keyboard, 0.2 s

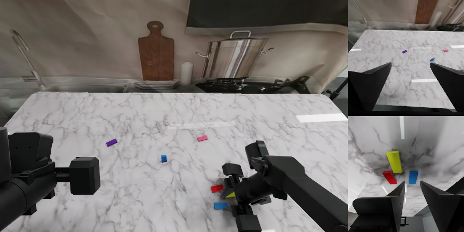R 160 589 177, -41 91 0, 6 2 -100, 33. L -229 348 185, -1 66 75, 100 -1 2, 85. Camera 621, 0 73 68, 100 0 0

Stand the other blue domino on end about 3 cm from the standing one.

R> d1 s1 k1 e1
